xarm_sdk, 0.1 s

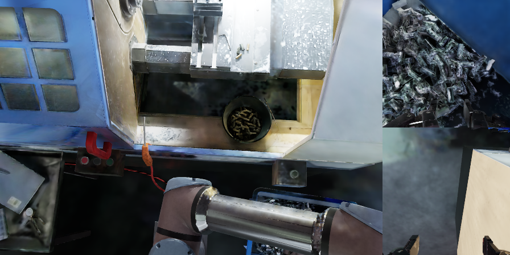R 376 -438 735, 48 0 -88, -2 100 -1, 87. L 74 -66 46, 0 0 -100, 59 -80 0, 40. Camera 146 307 1351, 22 6 -97, 7 -100 -5
right.set_servo_cartesian([376.2, -438.5, 735.1, -179.5, 28.7, -178.6])
right.set_gripper_position(846)
left.set_servo_cartesian([73.8, -66.0, 45.8, -179.8, 0.0, 36.5])
left.set_gripper_position(390)

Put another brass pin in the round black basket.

left.set_servo_cartesian([69.3, -66.0, 75.0, -179.8, 0.0, 36.6])
left.set_gripper_position(392)
